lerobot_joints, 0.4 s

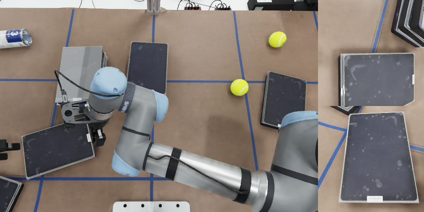R joints 23 -26 64 -64 120 -27, 367 206 89, -13 38 -91, 95 31 0, 87. L joints -32 -68 -104 -178 -110 -100, 291 440 117, 18 -56 -81, 25 -77 59, 88. Camera 195 -15 793, 35 -2 -94, -1 -100 2
{"right_j1.pos": 23.1, "right_j2.pos": -26.4, "right_j3.pos": 63.7, "right_j4.pos": -64.2, "right_j5.pos": 119.5, "right_j6.pos": -26.6, "right_grip.pos": 100, "left_j1.pos": -31.7, "left_j2.pos": -68.2, "left_j3.pos": -104.4, "left_j4.pos": -178.3, "left_j5.pos": -109.7, "left_j6.pos": -100.0, "left_grip.pos": 100}

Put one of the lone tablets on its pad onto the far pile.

{"right_j1.pos": 22.5, "right_j2.pos": -26.2, "right_j3.pos": 59.6, "right_j4.pos": -60.0, "right_j5.pos": 119.0, "right_j6.pos": -26.4, "right_grip.pos": 100, "left_j1.pos": -29.4, "left_j2.pos": -70.3, "left_j3.pos": -100.5, "left_j4.pos": -180.1, "left_j5.pos": -107.3, "left_j6.pos": -100.4, "left_grip.pos": 100}
